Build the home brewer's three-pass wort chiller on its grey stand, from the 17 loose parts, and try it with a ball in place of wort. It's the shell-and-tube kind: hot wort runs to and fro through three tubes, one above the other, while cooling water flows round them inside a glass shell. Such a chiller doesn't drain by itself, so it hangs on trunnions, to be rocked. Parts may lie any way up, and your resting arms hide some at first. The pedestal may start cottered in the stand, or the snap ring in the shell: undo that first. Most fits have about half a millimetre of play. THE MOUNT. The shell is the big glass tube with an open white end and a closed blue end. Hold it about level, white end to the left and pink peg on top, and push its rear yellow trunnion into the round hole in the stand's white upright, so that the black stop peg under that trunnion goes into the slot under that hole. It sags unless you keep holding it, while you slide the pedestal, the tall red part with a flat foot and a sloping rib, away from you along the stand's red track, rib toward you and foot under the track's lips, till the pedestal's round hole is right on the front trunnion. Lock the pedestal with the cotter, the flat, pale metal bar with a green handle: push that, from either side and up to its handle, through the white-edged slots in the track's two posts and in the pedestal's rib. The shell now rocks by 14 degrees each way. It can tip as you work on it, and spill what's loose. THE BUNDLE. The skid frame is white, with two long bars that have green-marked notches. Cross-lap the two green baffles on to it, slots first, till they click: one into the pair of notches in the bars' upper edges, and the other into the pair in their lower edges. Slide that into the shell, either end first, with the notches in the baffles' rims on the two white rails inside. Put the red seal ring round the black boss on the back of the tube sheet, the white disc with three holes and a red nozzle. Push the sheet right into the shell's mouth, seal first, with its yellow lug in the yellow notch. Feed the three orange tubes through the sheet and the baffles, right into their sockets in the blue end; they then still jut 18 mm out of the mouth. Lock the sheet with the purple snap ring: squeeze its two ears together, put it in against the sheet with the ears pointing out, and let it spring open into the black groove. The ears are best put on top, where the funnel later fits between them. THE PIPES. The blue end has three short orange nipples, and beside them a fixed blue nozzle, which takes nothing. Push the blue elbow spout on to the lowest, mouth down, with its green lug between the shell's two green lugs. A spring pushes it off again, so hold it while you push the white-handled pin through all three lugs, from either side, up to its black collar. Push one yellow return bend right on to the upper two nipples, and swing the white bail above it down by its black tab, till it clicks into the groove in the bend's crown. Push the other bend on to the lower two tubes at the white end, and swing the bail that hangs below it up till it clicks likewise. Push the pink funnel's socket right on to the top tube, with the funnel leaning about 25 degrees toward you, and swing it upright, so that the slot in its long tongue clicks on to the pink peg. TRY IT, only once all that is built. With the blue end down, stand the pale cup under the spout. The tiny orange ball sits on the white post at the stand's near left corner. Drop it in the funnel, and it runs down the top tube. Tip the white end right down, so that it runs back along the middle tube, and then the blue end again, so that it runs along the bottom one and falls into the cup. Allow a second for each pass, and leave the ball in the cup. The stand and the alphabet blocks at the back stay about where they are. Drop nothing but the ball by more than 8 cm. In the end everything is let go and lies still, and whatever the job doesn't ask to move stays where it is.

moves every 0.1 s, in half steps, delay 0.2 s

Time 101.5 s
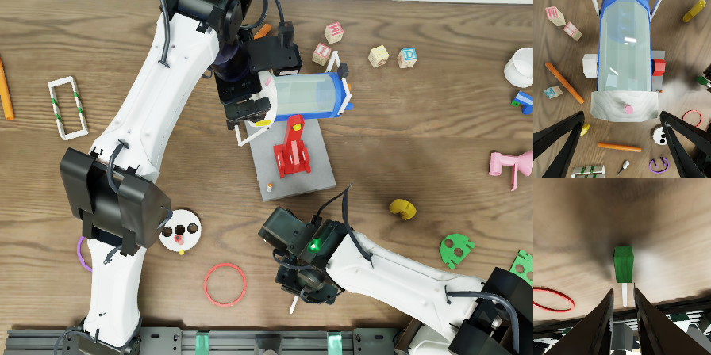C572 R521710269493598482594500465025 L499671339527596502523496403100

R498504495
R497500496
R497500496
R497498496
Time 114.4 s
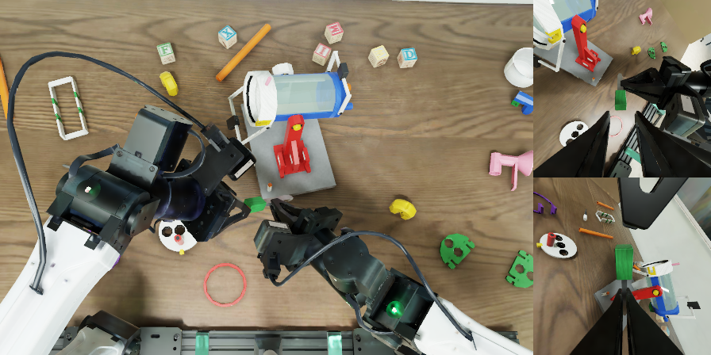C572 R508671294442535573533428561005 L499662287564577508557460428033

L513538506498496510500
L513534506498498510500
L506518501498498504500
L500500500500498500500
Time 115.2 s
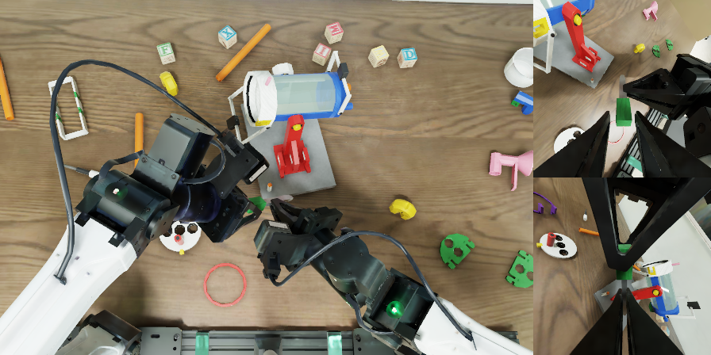C572 R508671294442535573533428561005 L502667288563578508558461429033

hold
L501498498502500501466
L500498500502500501466
L500500500502500501483
L499500502502500501483
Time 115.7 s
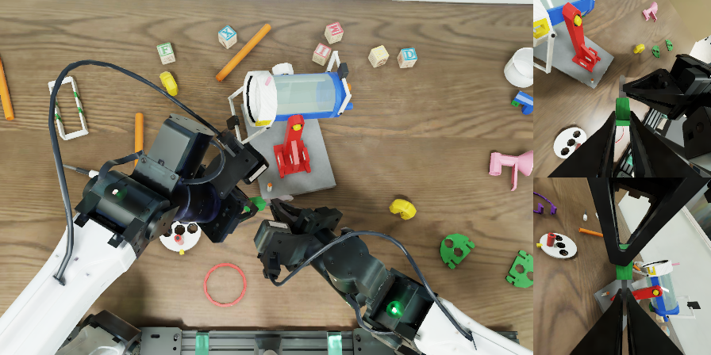C572 R508671294442535573533428561005 L502667288563578508558460429017

L499500502502500501483
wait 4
R500500500498500499514
R500500500498500499510
R500500500500500500506
hold
hold
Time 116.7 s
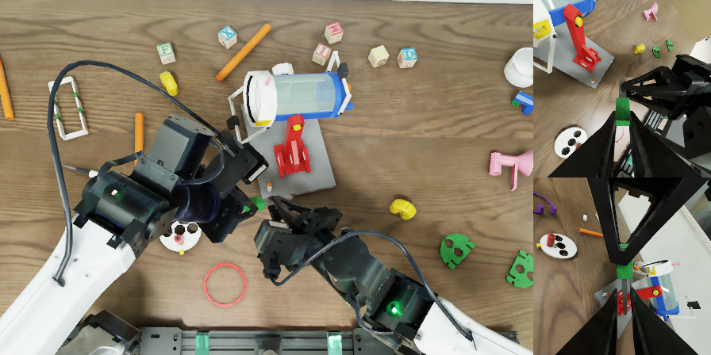C572 R508671294442535573533428561015 L502667288562578509558461429017

hold
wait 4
R506500483496498500540 L500514520503504493490
R511500463493496501540 L500530542507510486490
R537476469496504498540 L483556569515518467490
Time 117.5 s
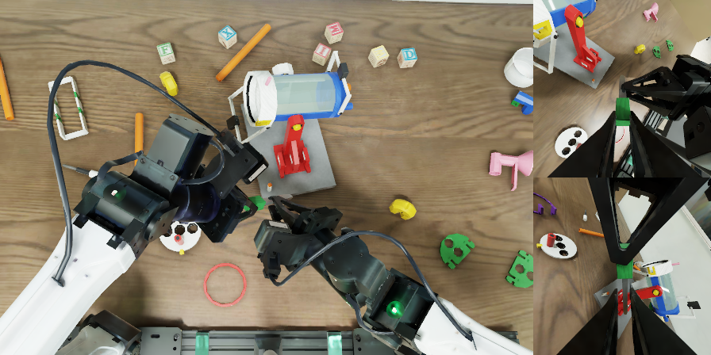C572 R508672293442536573532428562036 L503667289563577510558462428017

R561458487502514492532 L470578587523524451490
R589484536492526474520 L451578565546540444490
R601502577485534462505 L448566535567554443490
R621522586475538455500 L459572516580558454490
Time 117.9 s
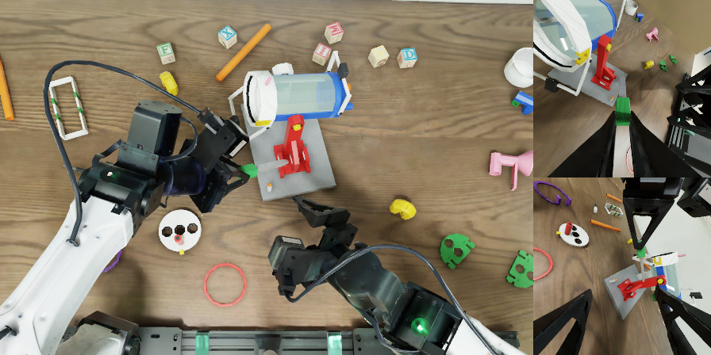C572 R517672289448545572528429565085 L497679308577560521549466420017

R627534573466534455500 L471588510582558462490
R635522555464534463500 L491606500550542473490
R639516544462532469500 L503610499521528479490
R644514519456532477500 L508582493504518486490
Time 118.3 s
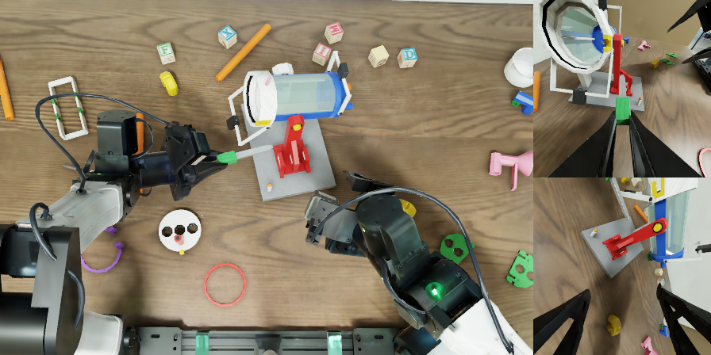C572 R542680302486571569529437572085 L489697317591536522525498403017

R646512505452532484500 L503562493498510490490
R643506484449532496500 L503524499502508492490
R640506467447534504500 L501510498499506493490
R630500445449534518500 L501500498499506493490
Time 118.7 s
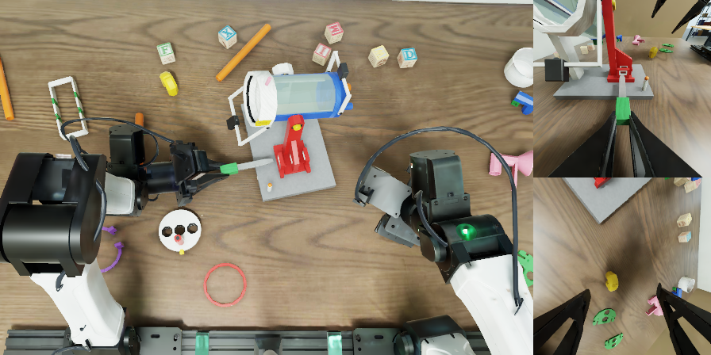C572 R569685301511590541544458580085 L490709317593532518519499402017

R623496432450536527500 L500498500501506494490
R598502434460532528500 L500498500501504494490
R581512441471526524500 L500498500500504496490
R544528463487510514500
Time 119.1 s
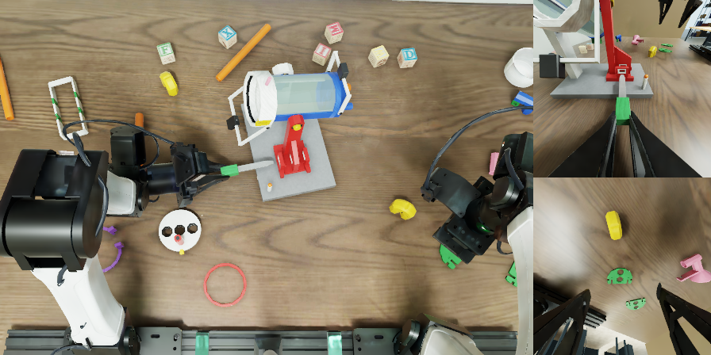C572 R591685289507600506569491572085 L490709317593531517518499402017

R519538489502500505500
R500530500505494503500
R492520494500496504500
R496506498
